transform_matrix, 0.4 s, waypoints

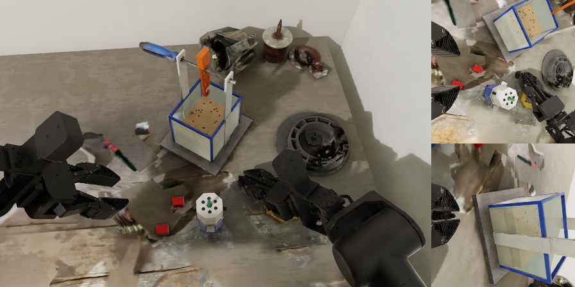R 496 39 32, 48 65 -59, 81 -59 0, 10. L 355 271 201, 33 -48 -82, -82 -57 0, 40. Camera 150 59 777, 50 8 -86, 15 -99 0
right matrix: 0.346 0.808 0.477 0.496 0.477 -0.589 0.652 0.039 0.808 0.002 -0.589 0.032; gripper: 0.010
left matrix: 0.466 -0.821 0.329 0.355 -0.669 -0.571 -0.475 0.271 0.578 0.001 -0.816 0.201; gripper: 0.040

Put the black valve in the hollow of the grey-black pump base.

right matrix: 0.344 0.808 0.478 0.495 0.475 -0.589 0.654 0.039 0.810 0.002 -0.587 0.031; gripper: 0.000
